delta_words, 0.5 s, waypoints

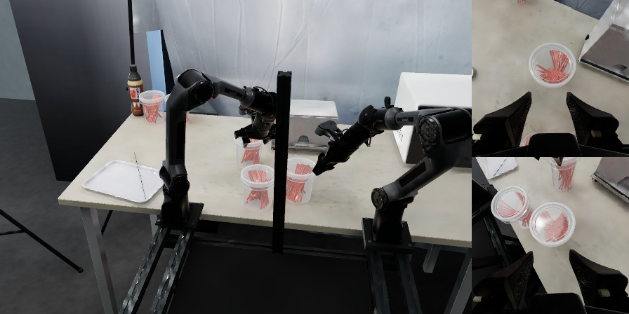R 262 689 1082, -47 84 27, 65 12 75, 65. L 63 696 1255, -17 84 52, 95 0 30, 64. Camera 836, 0 52 86, 100 0 0

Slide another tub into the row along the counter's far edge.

R right 0 close 1 L right 2 down 75 away 19 cw 1 tipright 1 open 1
